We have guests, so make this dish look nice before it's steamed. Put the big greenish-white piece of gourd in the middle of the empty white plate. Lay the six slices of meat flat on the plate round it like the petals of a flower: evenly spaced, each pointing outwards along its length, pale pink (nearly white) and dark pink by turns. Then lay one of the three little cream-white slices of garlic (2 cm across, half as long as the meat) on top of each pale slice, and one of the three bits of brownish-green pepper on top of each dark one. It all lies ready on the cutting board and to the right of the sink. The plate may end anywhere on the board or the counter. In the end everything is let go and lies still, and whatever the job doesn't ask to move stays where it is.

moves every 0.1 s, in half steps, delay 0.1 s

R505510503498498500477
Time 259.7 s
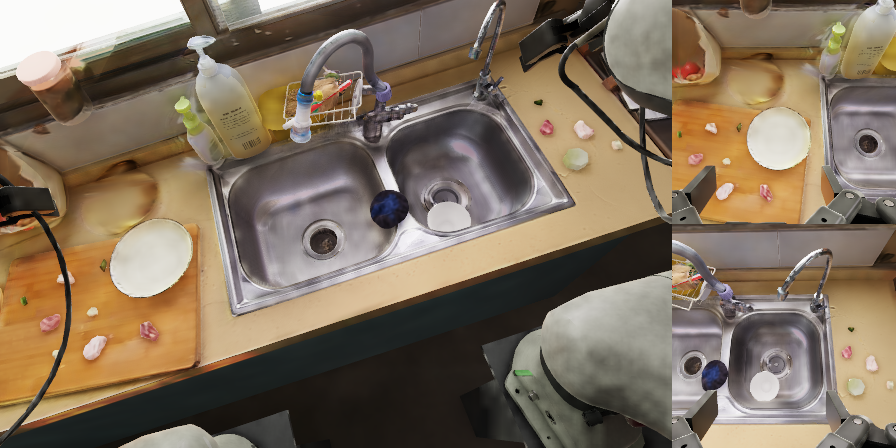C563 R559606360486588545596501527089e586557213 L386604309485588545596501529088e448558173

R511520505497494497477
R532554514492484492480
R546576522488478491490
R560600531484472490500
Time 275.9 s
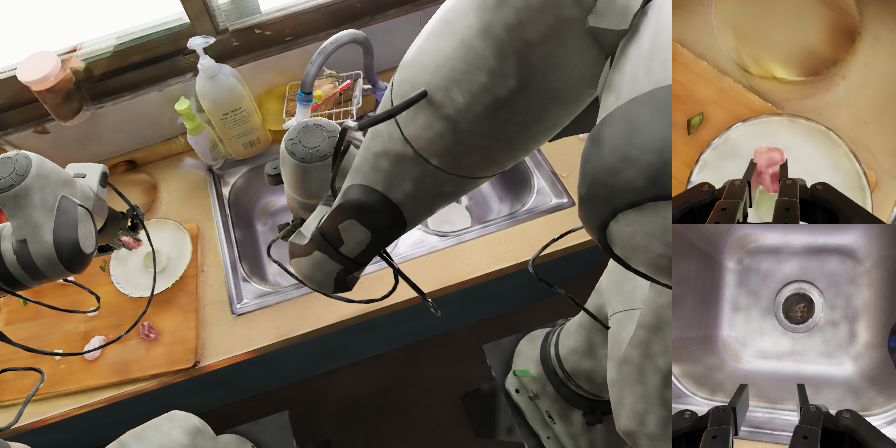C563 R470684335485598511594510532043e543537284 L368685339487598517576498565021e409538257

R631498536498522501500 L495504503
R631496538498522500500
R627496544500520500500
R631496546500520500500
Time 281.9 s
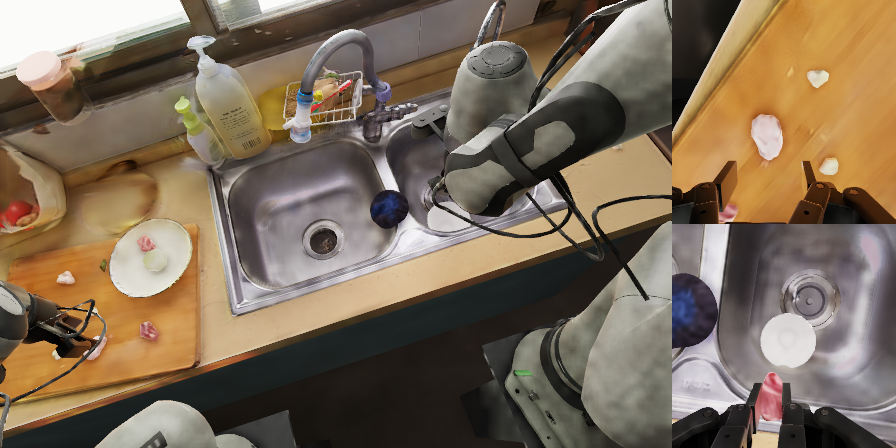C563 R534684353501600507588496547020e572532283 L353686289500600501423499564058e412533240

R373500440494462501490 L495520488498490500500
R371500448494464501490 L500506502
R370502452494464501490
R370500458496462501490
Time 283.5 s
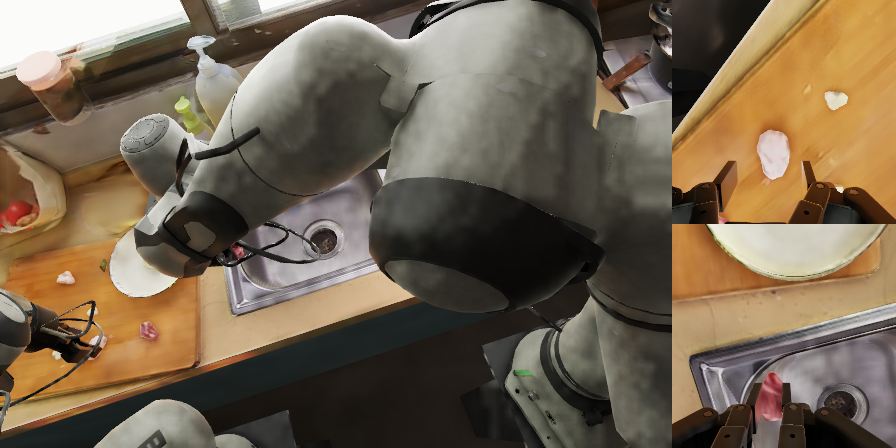C563 R420684328496600496493504600020e515556290 L352690286500600500418501557058e409534242

R355502520500464502490
R416502514500480500490
R436502511500486500490
R431502512502480500490
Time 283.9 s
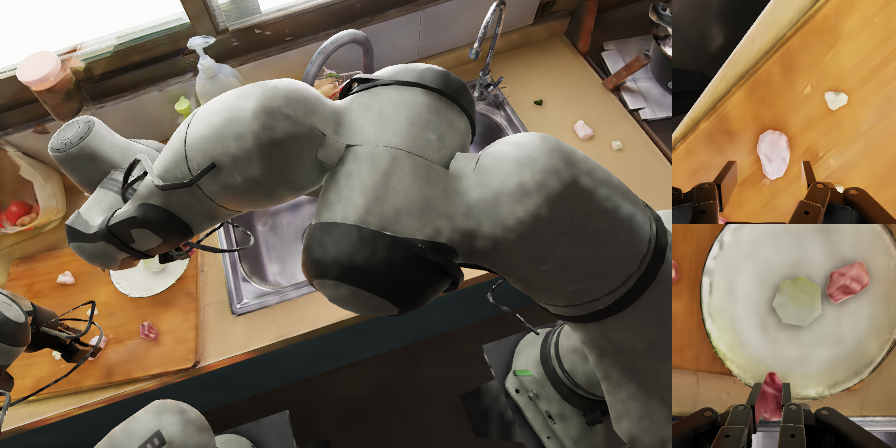C563 R396685331496600495473504596020e502575294 L352690286500600500418501557058e409534242

R438504509500486500490
R469510507
R495498503
R497492497
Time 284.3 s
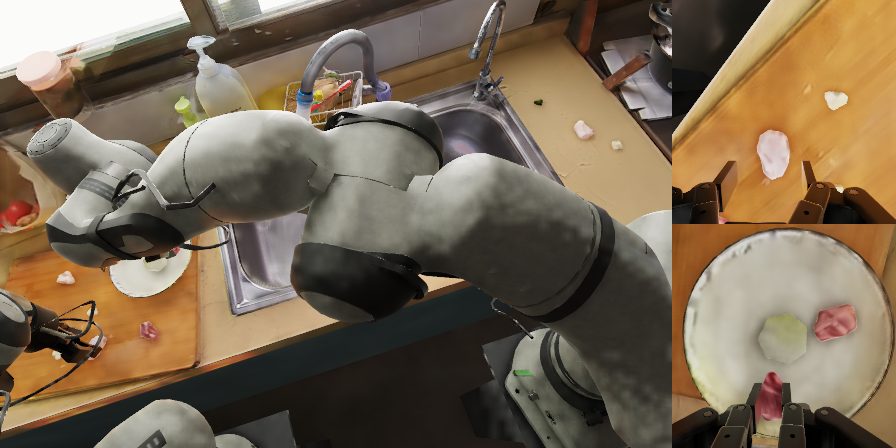C563 R387686333496600495466503594020e497586296 L352690286500600500418501557058e409534242

hold
hold
hold
hold
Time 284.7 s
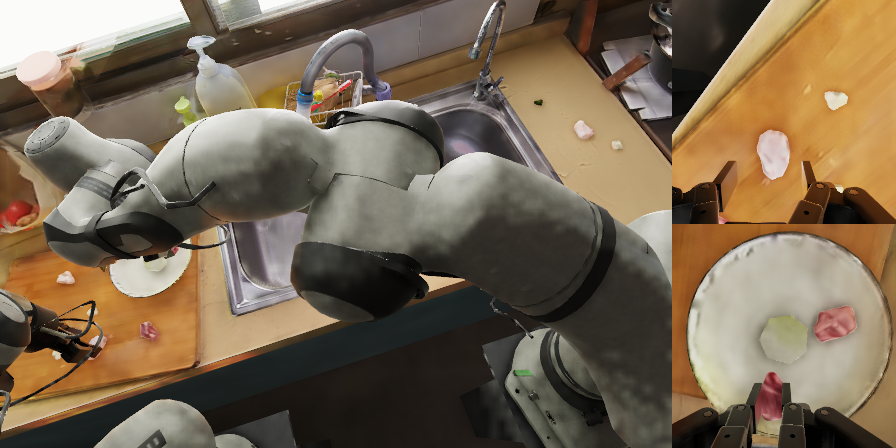C563 R387686332496600495465503594020e497586296 L352690286500600500418501557058e409534242

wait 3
R502506499 L497506497502494500490
R505512495 L493512494502486500490
R505524495 L493522494500480500492
R503528497 L493526496500476500500
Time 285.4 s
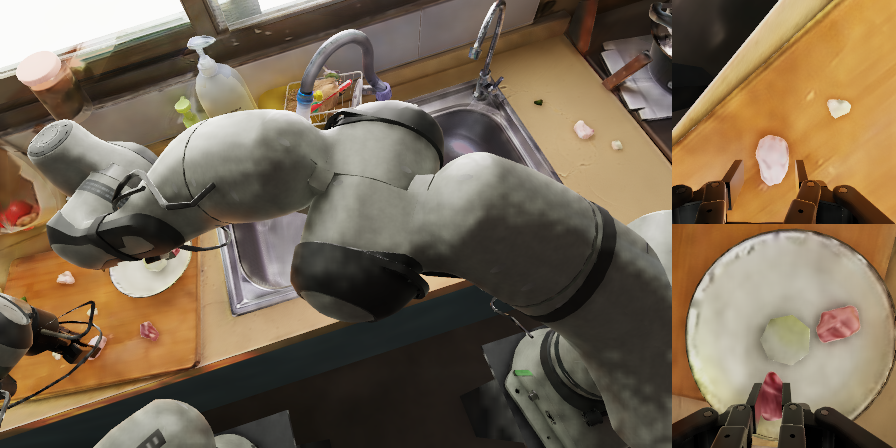C563 R387688332496600495465504594020e497586296 L352691285500600500414500551048e408534243

R498528500 L494524499500486500500
R494526501 L498520500
R492514500 L500510502
R494506501 L499506504
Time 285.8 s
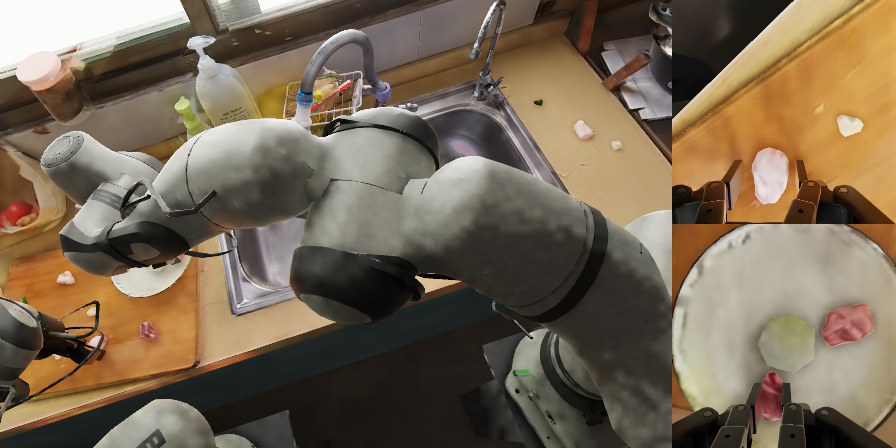C563 R387694332496600495465503594020e496589296 L351696285500600500410500544048e404536247

R498500500500498500516 L499502504500500500460
R500500500500498500516 L500500502500500500460
R500502500498500500516 L500498502500500500460
R500502500498500500508 L500500502500500500464
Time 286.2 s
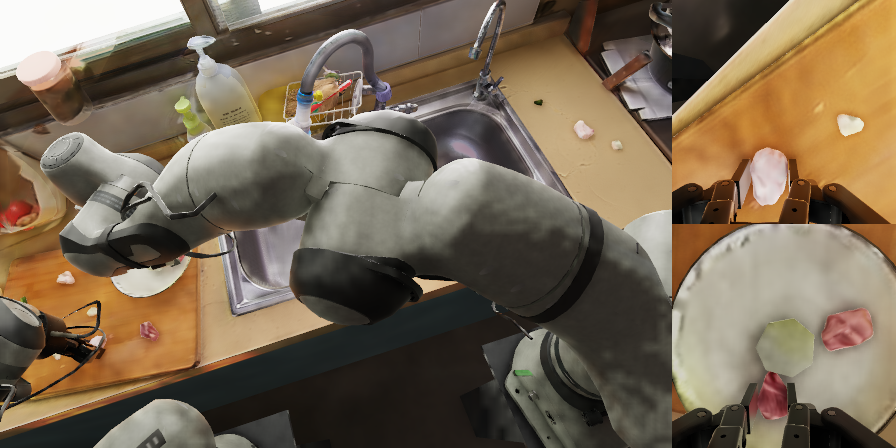C563 R387693332496600495465503594032e496590296 L351697285500600500410500544031e403537248

R500490500 L500500502500500500474
R499478498 L500500500500500500476
R513458497 L500500500500500500476
R527448498 L500500500500500498476
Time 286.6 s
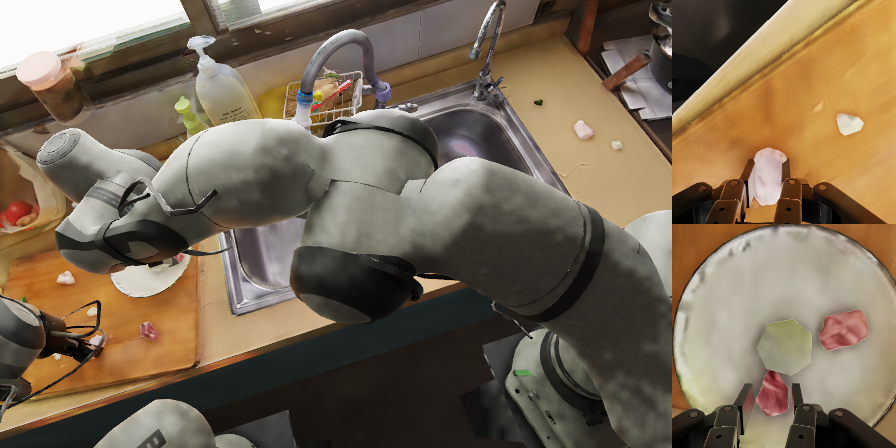C563 R386691332496600494465504594036e497587296 L351696285500600500410500544024e403536248

R572462499500502500500 L501490502
R603482501502504500500 L501478502
R636502500502508500511 L507454522499514504490
R642502502501510502511 L512436536498526508490
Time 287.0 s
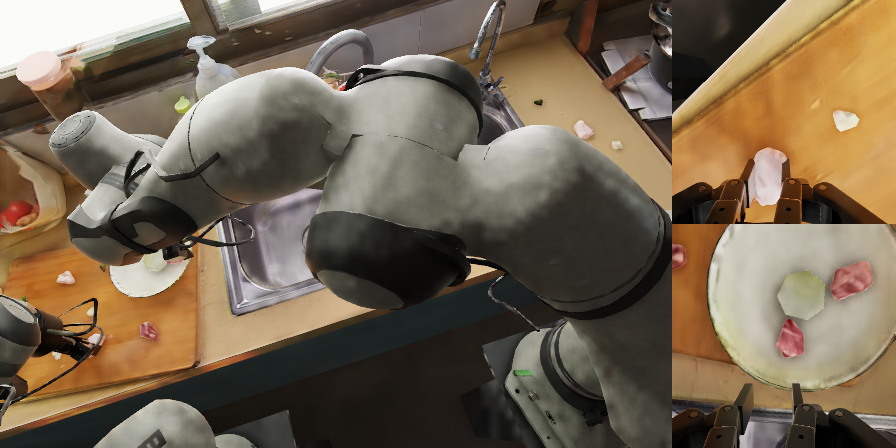C563 R402684332497600495467503594037e505570295 L351694286500600500411500546024e405536246

R645500507501512502508 L523446567497544514490
R644500509501512502500 L525464584494558517490
R642500510502514500500 L528488604491566518490
R639500512502516500500 L523498607489568518490
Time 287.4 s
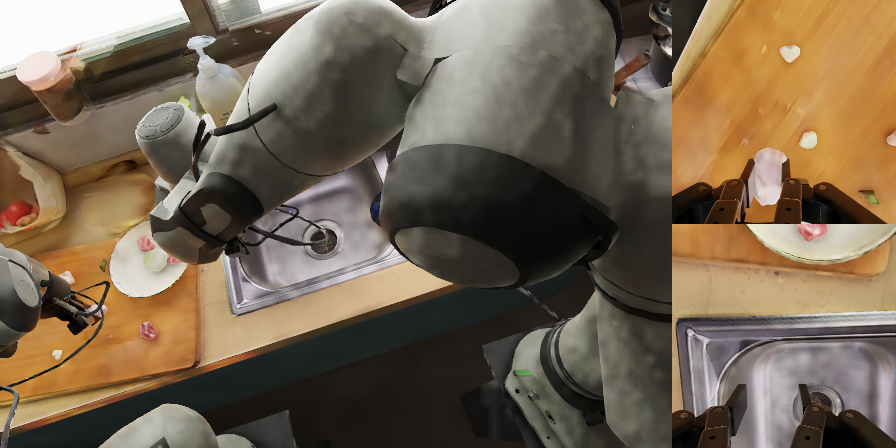C563 R432684334496600497476502597047e521551292 L355684302489599499435494576024e412533243

R638500515502516500500 L520504602486566517490
R638500515501518502500 L521504600483564519490
R637498519501518502500 L515504580486548515490
R636500523501518502500 L510506560489536512490
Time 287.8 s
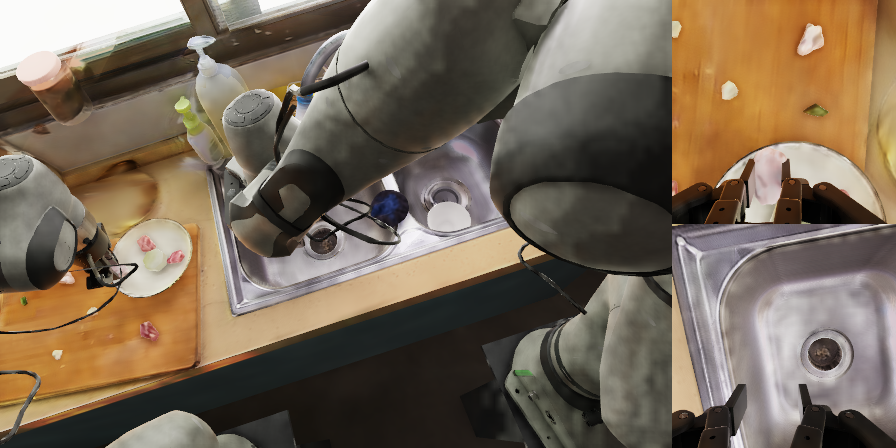C563 R461684337495600499489501599047e536541289 L361684324476597498479497598024e410536253

R635500527503520503500 L500508525492520506490
R634500527503520503500 L498504510497506503490
R635498529504520501500
R634498533502522500500
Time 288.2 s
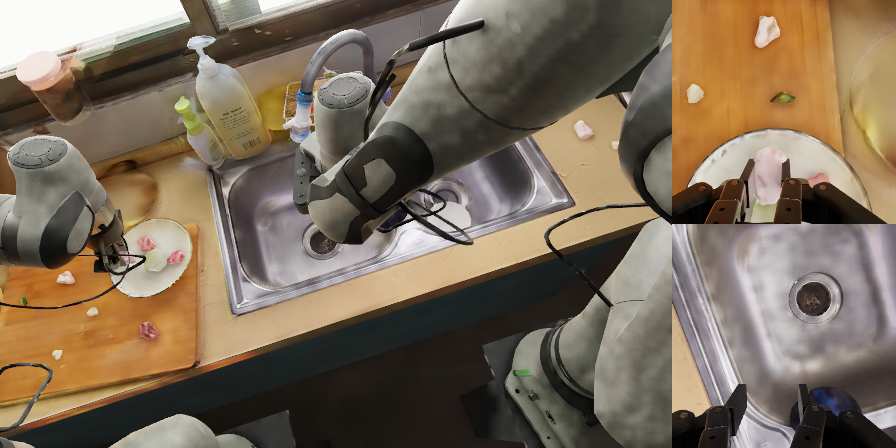C563 R489684343494600501504499600047e550535287 L362686329472596497492501600024e409538258

R633498537501524502500
R631500536503524503500
R628498540503524503500
R630500542504524501500
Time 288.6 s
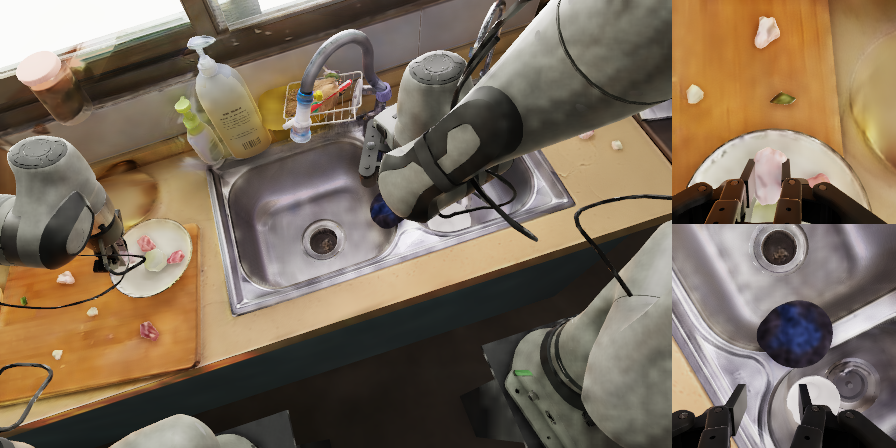C563 R520684352493600505525497597047e564533285 L362685329472596497492501600024e409538258

R629500546503524503500
R628500548503524503500
R626500549501526504500
R623500553501528504500
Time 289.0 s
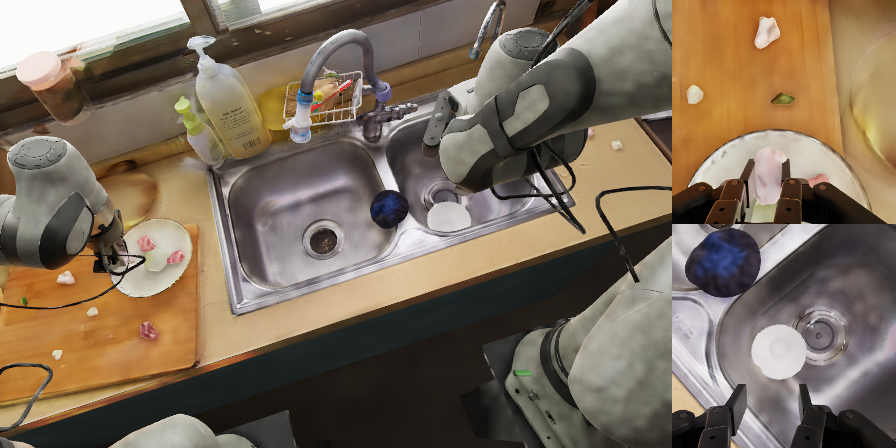C563 R544684361492599508541496591047e571532285 L362686329472596497492501600024e409538258

R622502557501526504500
R622502559501526502500
R621502561503528505500
R621502563502530507500
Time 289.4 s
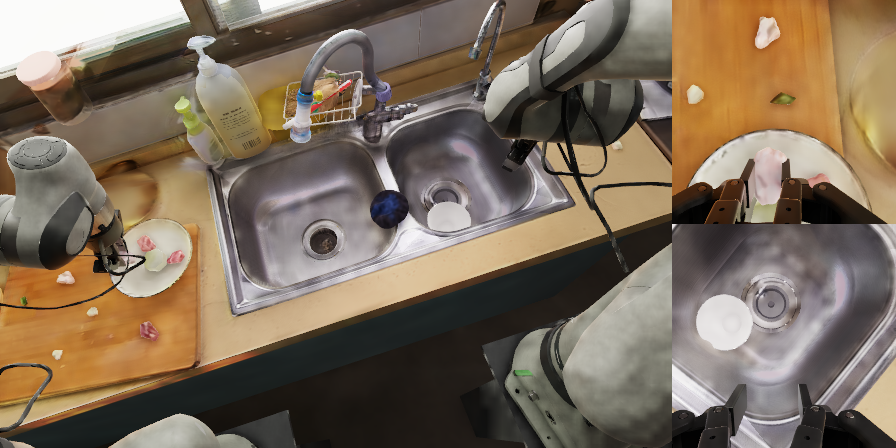C563 R571684374492599512559496580047e571534290 L362685329472596497492501600024e409538257

R620502566501530506500
R618502572501528506500
R614510573502528507500e500534582
R610522570502530509500e513542588
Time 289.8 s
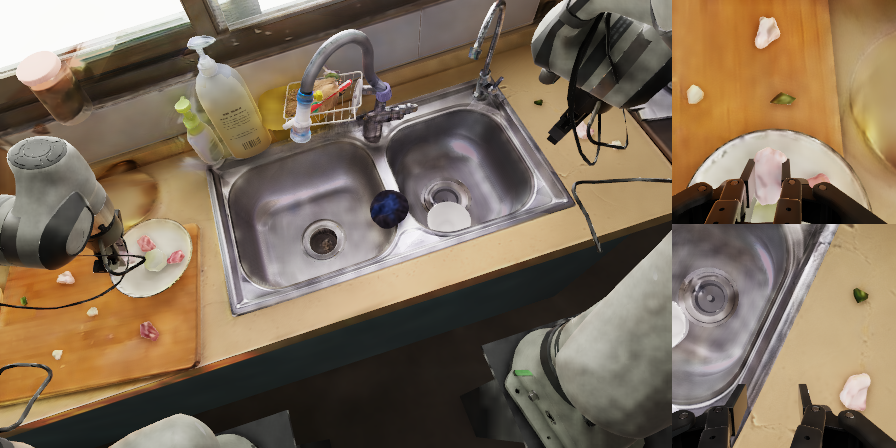C563 R596684388491598515576497565047e567538304 L362685329472596497492501600024e409538257

R589538559501524506500
R563544553501516504500
R526538529501510502500
R512522511
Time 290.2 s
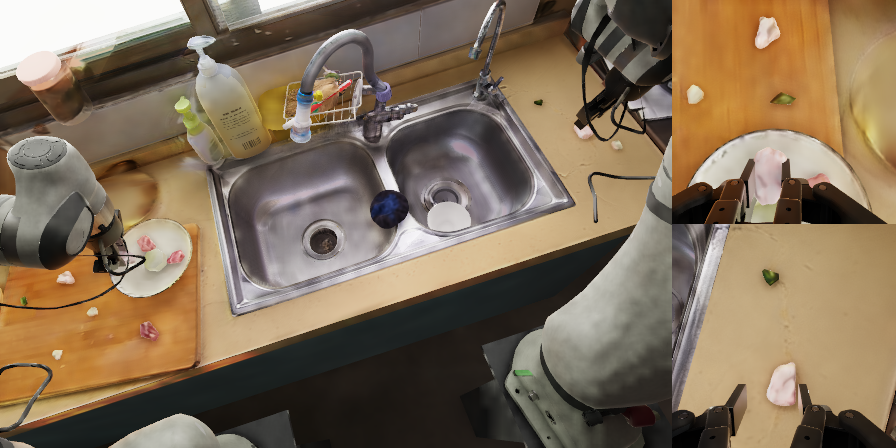C563 R614691398490598517586500552047e569547319 L362685329472596497492501600024e409538257

hold
hold
hold
hold
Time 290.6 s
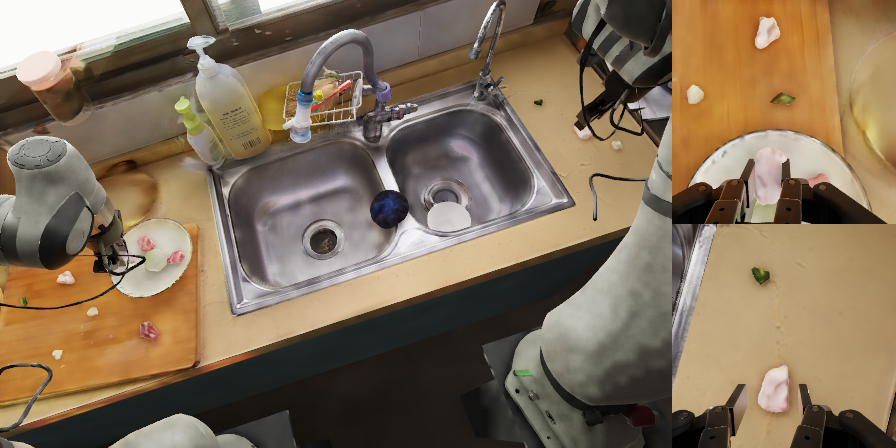C563 R614693399490598518586500551047e569549321 L362685329472596497492501600024e409538257

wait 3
R499506498500502500500 L496506501
R499512496 L491512502
R501522496500504500500 L491526502
R502530499 L493534504
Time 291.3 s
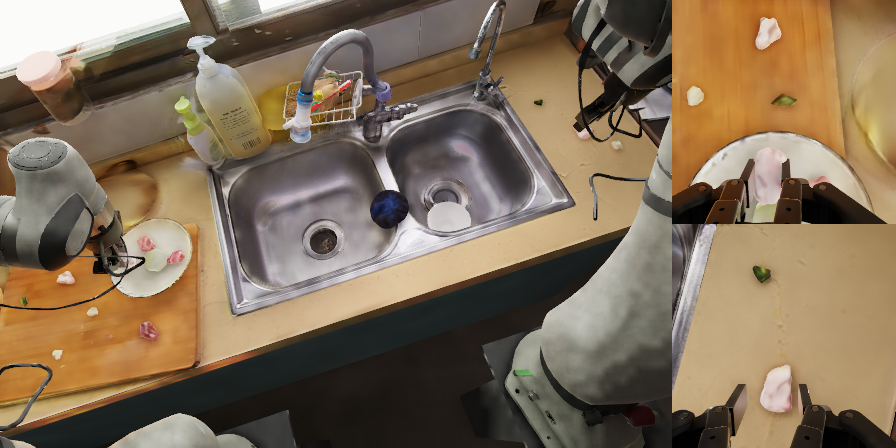C563 R614694399489598518587500550047e569549322 L361687329472596497492501600024e409539258

R504528501 L499534504
R503524503 L502526507
R501512504 L505514505
R501508502 L503510505
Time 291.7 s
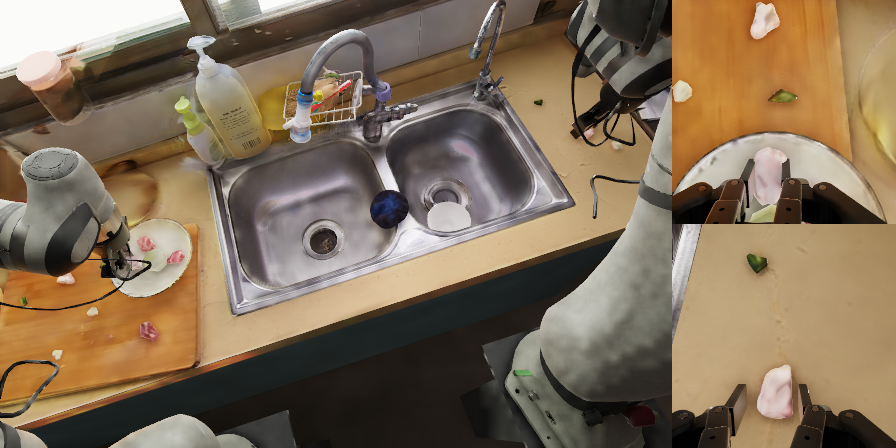C563 R614699398489598518587501549047e570552325 L362693329472596497492501600024e406541262

R501504502 L500504502500500500514
R502506500 L498504501500500500513
R502504500500500498460 L499502504500500500513
R501502502500500498460 L499502504500500500507
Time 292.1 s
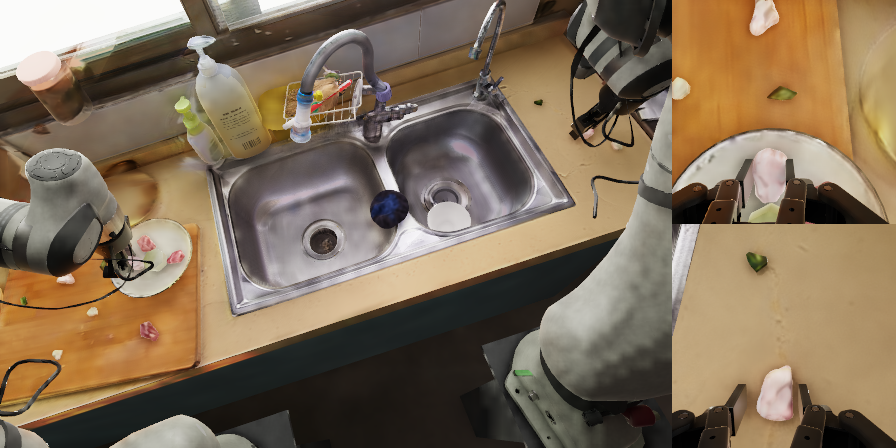C563 R614700398489598518587500549045e570552325 L362693329472596497492501600034e406541263

R501502502500500500460 L500490502
R502502500500500500466 L498480501
R500490500500500500476 L484458498499502496500
R497476497500500500478 L475446494499504494500
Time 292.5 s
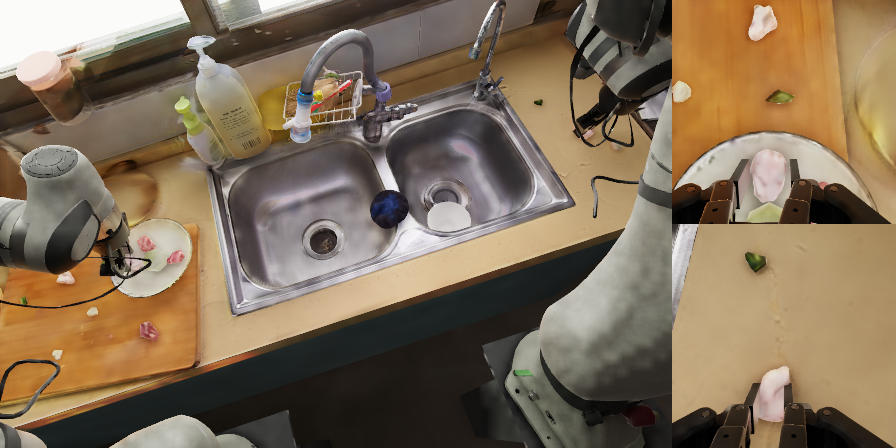C563 R614700399490598518587500549022e570551324 L361690330472596497492501600038e406540261

R470444480498500500478 L433462488500510484506
R445420464498498500478 L407486483499514477506
R409426443 L378508485499516471505
R394448429497500497490 L375510490501518471500
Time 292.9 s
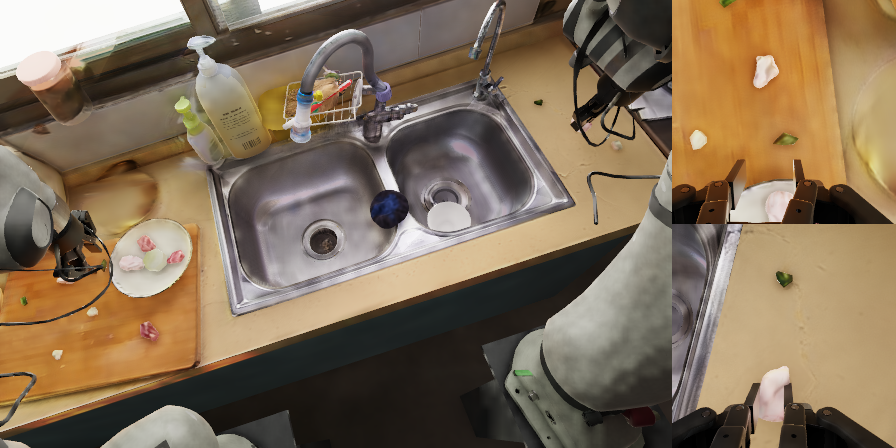C563 R606688395489598518587500550022e568544314 L345684326483599498499502600044e403540257

R386482420495498495490 L402516498502516474500
R379492429497498495490 L422524497501512480500
R383498432 L461526501501506488500
R385498433497500497490 L484518506501502494500
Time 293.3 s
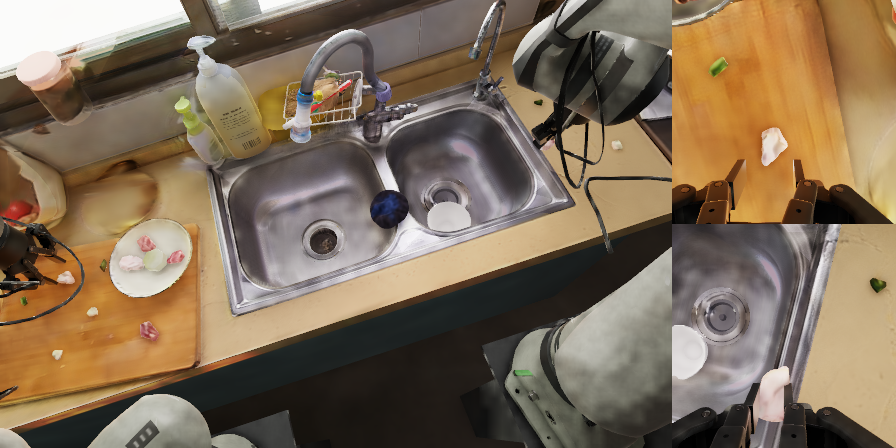C563 R581684380491598516586500551022e569535295 L325688324499600500509501600044e390546259

R380498436 L503504505
R379498437497498497490
R377500441
R376500443499498498490
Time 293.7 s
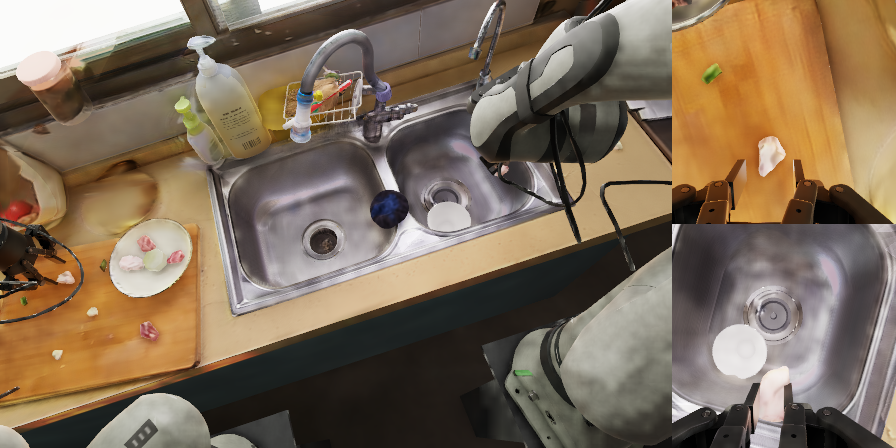C563 R556684366492599513585500552022e572532286 L324689324500600500510500600044e388548260

R378500445
R376498445499498498490
R375498449
R374498451497500497490
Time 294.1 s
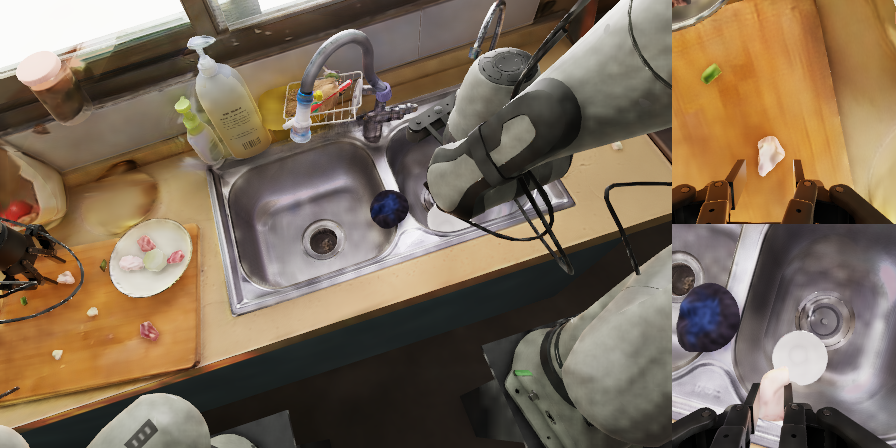C563 R529684355493599512584500554022e567532283 L324689325500600500510500600044e388548260

R373500454
R373500456497498497490
R372502458
R374502459497498497490
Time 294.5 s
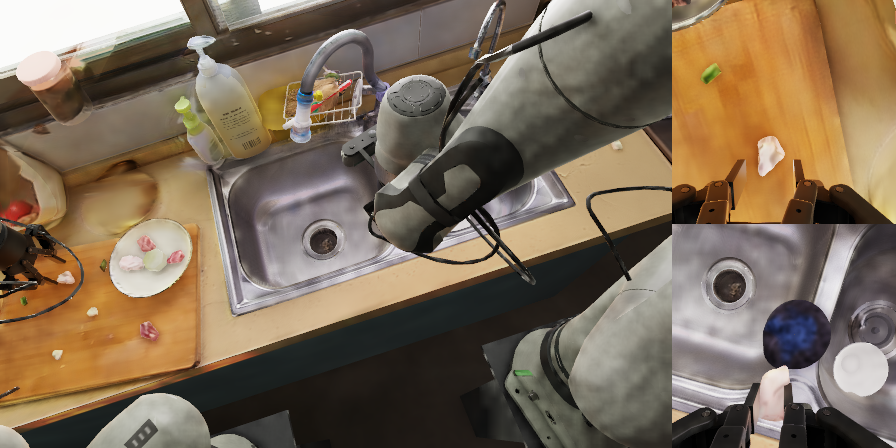C563 R502683344493599510584500555022e559533283 L324689325501600500510500600044e388548260

R371502464
R371500464497500497490
R370500466
R370500468499498498490
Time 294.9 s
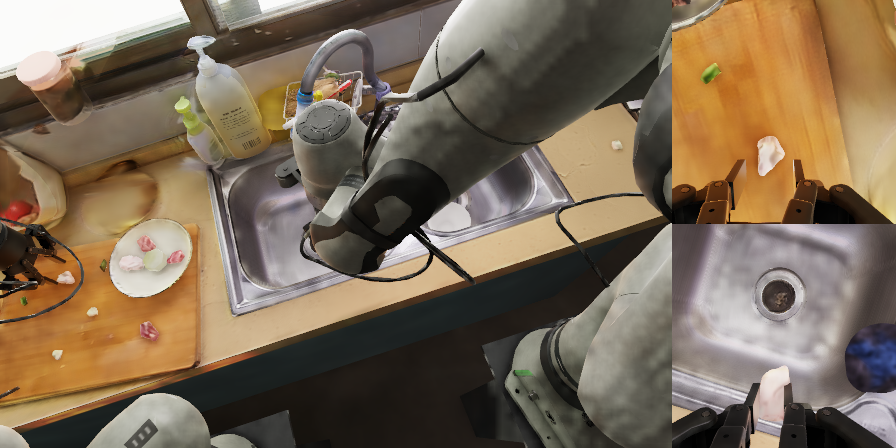C563 R475683336494600508583500556022e547536287 L324689325501600500510500600044e388548260

R369500472499498498490
R370502474497498497490
R368502476
R366500475499498498490
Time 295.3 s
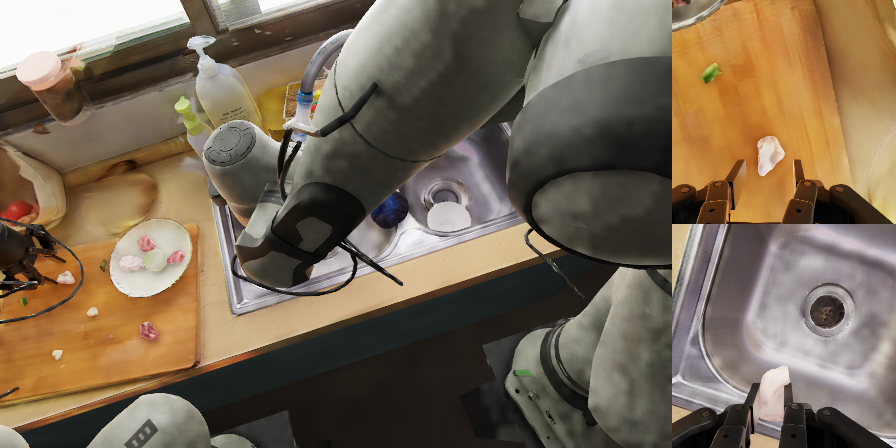C563 R447684329495600506582501558022e533543291 L324689325501600500510500600044e388548260

R366500477e431554522
R367500482499500496490e428562524
R365500487499498496490
R364500485
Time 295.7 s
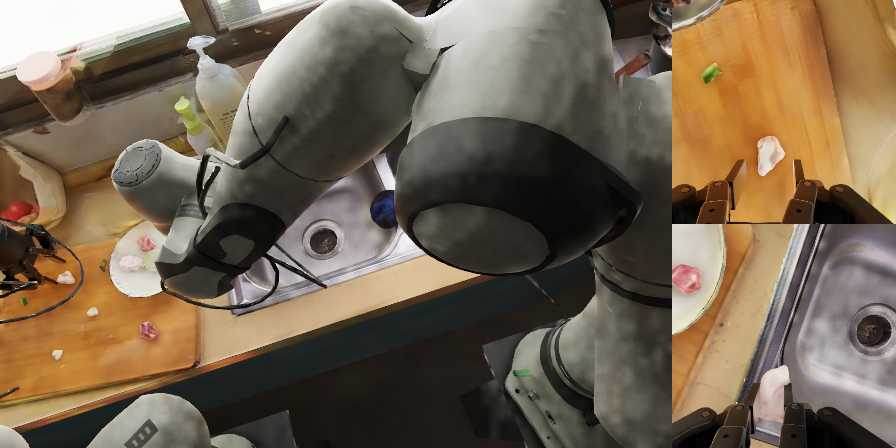C563 R419684324496600505581500559022e518555294 L324689325501600500510500600044e388548260

R362500483
R367502488499500498490
R390504496
R412504499
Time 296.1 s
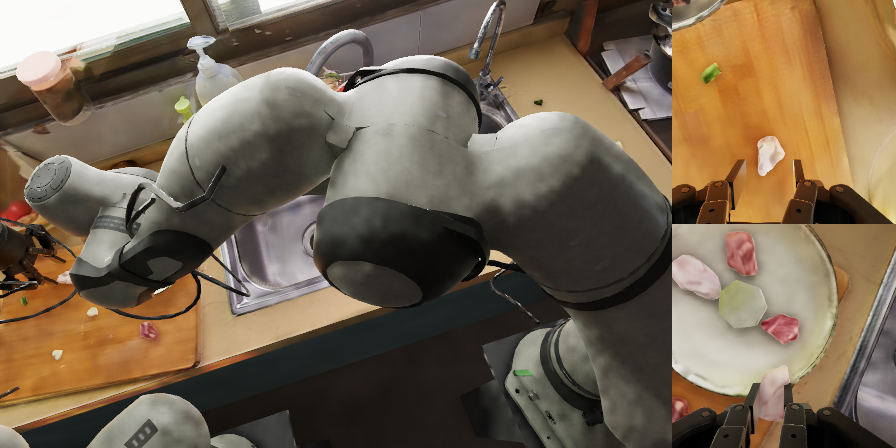C563 R389685320497600503580501559022e503574295 L324689325501600500510500600044e388548260

R453502499500498498490
R480500499
R497498503
R499498504
